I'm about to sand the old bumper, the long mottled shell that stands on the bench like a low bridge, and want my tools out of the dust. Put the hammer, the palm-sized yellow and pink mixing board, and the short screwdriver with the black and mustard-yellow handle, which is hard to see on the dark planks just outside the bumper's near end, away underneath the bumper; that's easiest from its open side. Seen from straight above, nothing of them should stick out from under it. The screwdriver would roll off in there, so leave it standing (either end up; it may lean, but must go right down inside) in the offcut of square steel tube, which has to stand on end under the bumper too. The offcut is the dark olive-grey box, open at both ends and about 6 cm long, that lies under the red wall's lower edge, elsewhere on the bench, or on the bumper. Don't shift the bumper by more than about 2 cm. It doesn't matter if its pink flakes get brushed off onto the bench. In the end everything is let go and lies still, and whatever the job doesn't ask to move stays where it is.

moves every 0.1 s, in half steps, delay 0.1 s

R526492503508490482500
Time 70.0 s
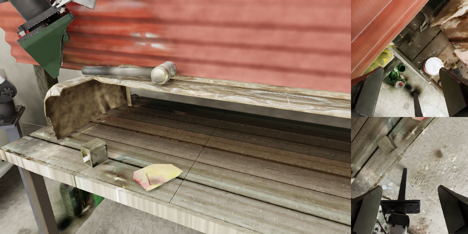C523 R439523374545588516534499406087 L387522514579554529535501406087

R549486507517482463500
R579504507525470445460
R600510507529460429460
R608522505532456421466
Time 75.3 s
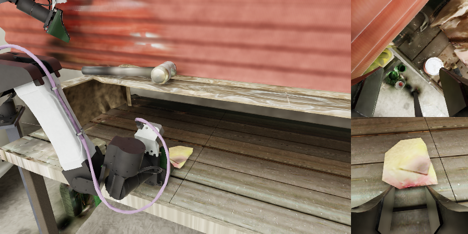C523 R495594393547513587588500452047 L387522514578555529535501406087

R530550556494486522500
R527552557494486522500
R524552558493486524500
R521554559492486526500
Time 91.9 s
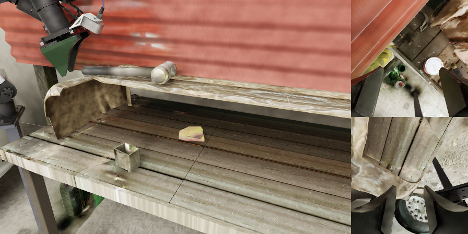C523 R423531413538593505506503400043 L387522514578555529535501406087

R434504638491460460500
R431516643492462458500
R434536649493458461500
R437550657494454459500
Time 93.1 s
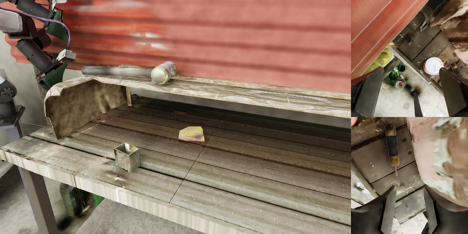C523 R395573459551585509569465436043 L387522514578555529535501406087

R532584560495492513500
R532570544493498517500
R526538547501502510500
R521518547510502503500
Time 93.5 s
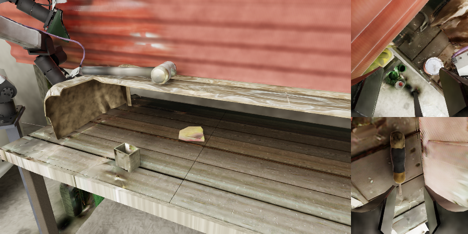C523 R400583462546589502570465438043 L387522514578555529535501406087

R512506539509500501500
R506506534509498501500
R505508531509498501500
R505512528506498501500
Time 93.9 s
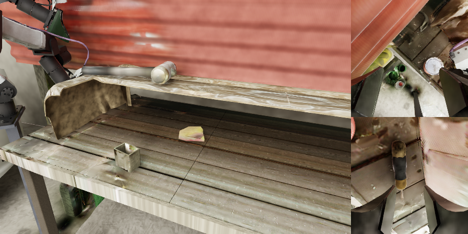C523 R401582463546589503570466437043 L387522514578555529535501406087

R503512527506498501500
R505512528506498501500
R504510525506498501500
R504506521507498500500
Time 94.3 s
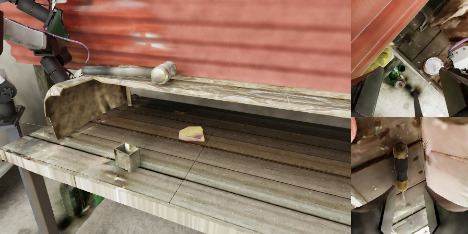C523 R401584464545589503570466437043 L387522514578555529535501406087

R503500518507498500500
R503498515505500499500
R503498511
R503498506
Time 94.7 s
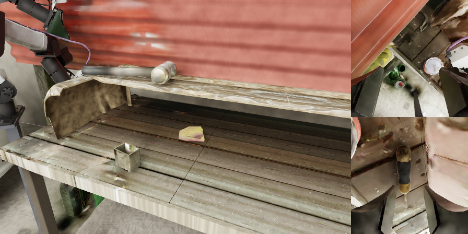C523 R401584466545589505570468437043 L387522514578555529535501406087

hold
hold
hold
R507528504
R514556508498498499500
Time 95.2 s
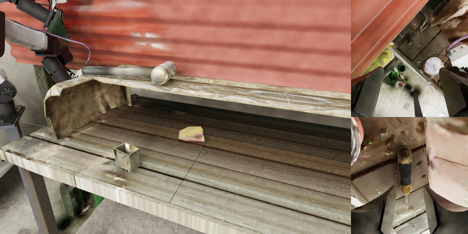C523 R401584467546589506570468436043 L387522514578555529535501406087

R517566507
R514568499
R510558494
R507550495
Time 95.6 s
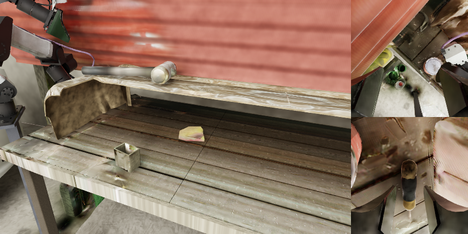C523 R404593468546589505570468436043 L387522514578555529535501406087

R505544491497500501500
R503542488
R500528488
R497512489499502502500
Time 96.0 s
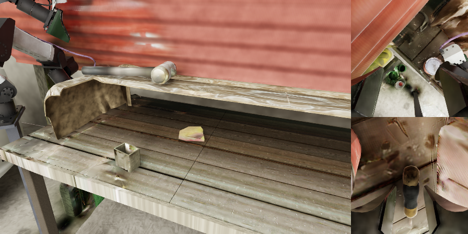C523 R405594469546589507571468437042 L387522514578555529535501406087

R495514488
R497514489
R497514489499502502460
R497514489499502502460
R495514488499502502475
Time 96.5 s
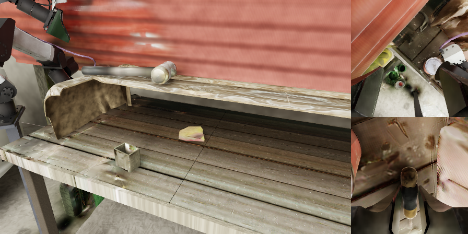C523 R405594469546588507571468437026 L387522514578555529535501406087

R495512488497502501475
R495512488497502501475
R488474484498504499490
R481434482500504496490
R469400470503504490490
R459368460507502483490
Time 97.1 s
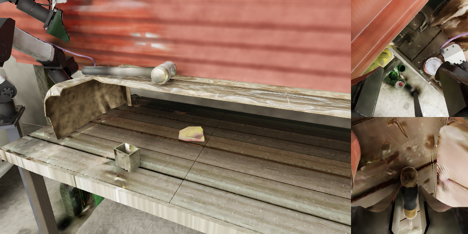C523 R404594468546589506570468436026 L387522514578555529535501406087

R456324452516498477490
R462298441522498474490
R494284430525500473490
R525280422523504472490
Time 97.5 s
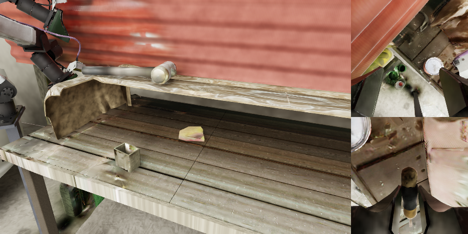C523 R397570464552583518569471434026 L387522514578555529535501406087

R544294412521506473490
R548302410521506473490
R565314413526506476490
R571322417531506479490
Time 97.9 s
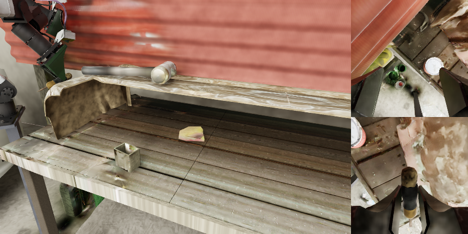C523 R403545455559576526565474429026 L387522514578555529535501406087

R588338412532506477490
R598350411531504474490
R611364412534504469490
R618376420539502465490
